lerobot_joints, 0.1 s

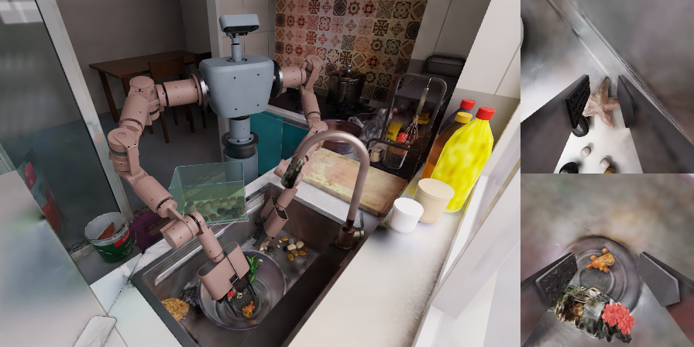R joints -19 70 -7 -43 92 41 2, 655 -292 -121, 40 23 -89, 36 -93 -8, 76. L joints 26 111 12 -35 -102 48 61, 407 -113 -168, -9 -50 -86, -95 30 -8, 32. Camera 1101 -463 706, -73 38 -56, 46 89 0
{"right_j1.pos": -18.6, "right_j2.pos": 70.2, "right_j3.pos": -7.3, "right_j4.pos": -42.7, "right_j5.pos": 91.6, "right_j6.pos": 40.7, "right_j7.pos": 2.5, "right_grip.pos": 93, "left_j1.pos": 26.3, "left_j2.pos": 110.8, "left_j3.pos": 11.7, "left_j4.pos": -35.3, "left_j5.pos": -101.7, "left_j6.pos": 47.8, "left_j7.pos": 61.4, "left_grip.pos": 39}

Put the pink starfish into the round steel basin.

{"right_j1.pos": -18.6, "right_j2.pos": 70.2, "right_j3.pos": -7.3, "right_j4.pos": -42.7, "right_j5.pos": 91.6, "right_j6.pos": 40.7, "right_j7.pos": 2.5, "right_grip.pos": 94, "left_j1.pos": 26.8, "left_j2.pos": 111.4, "left_j3.pos": 11.6, "left_j4.pos": -34.0, "left_j5.pos": -102.0, "left_j6.pos": 47.7, "left_j7.pos": 62.5, "left_grip.pos": 38}
